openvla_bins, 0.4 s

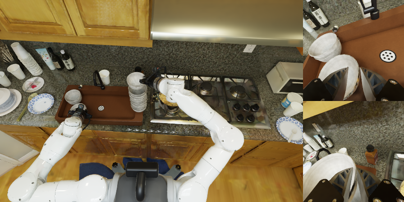R -38 -139 975, -49 -31 81, 87 -11 48, 4. L -480 58 1178, -16 -30 94, 94 23 24, 23. Camera 1113, 2 -56 -83

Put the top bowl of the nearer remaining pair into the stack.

127 141 150 129 131 126 0 128 133 144 128 128 128 78
